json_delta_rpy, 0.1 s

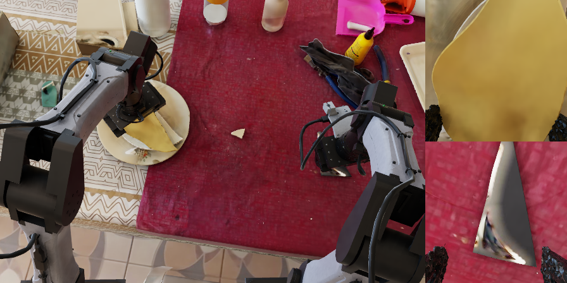R 292 -330 49, 10 3 -99, 22 -97 0, 73. L 385 115 54, 9 1 -100, 61 -79 5, 81. Camera -10 -9 903, 37 -5 -93, -1 -100 5

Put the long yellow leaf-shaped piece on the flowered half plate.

{"right": {"position": {"x": -0.6, "y": 0.2, "z": -3.1}, "rotation": {"roll": 0.0, "pitch": 0.2, "yaw": -0.2}, "grip": 0.76}, "left": {"grip": 0.79}}
